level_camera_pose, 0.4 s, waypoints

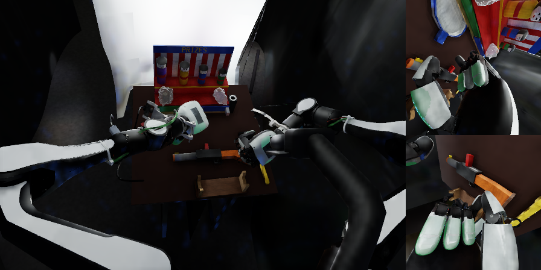R 227 739 441, -6 100 5, 63 0 78, 0, tips 46 84 64, 46 60 67, 21 76 6, 35 73 -11, 48 72 -25. L 28 726 480, 7 100 -1, 70 -4 72, 37, tips 31 -102 74, 31 -38 77, 20 -73 13, 36 -71 1, 49 -73 -16. Camera 800, 11 83 55, 99 -13 0
R557685360494600505563500578000t500500500i500500500m500500500r500500500l500500500 L507681370507600499570496572037t500500500i500500500m500500500r500500500l500500500

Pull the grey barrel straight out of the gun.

R557685360494600504563500578000 L512683362505600501527498596044
